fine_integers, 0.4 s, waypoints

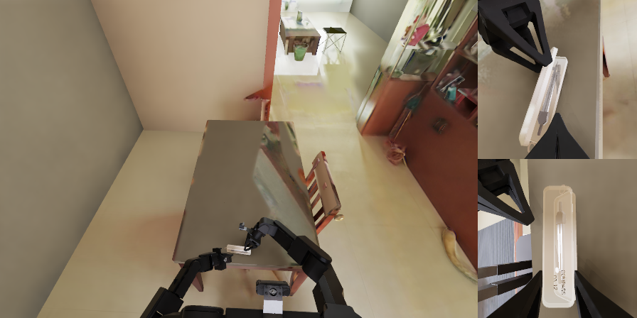R 412 79 37, -42 54 -73, 84 -7 -54, 33. L 366 159 36, 45 -72 -53, -86 -18 -48, 0. Camera -79 79 1222, 70 5 -71, 6 -100 -1
41219,7943,3728,-18827,-14710,-52,3290,36574,15949,3565,17862,-18697,14074,0

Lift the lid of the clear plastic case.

41270,7815,3689,-18858,-14684,-80,3034,37577,13931,3012,17941,-18587,14127,0
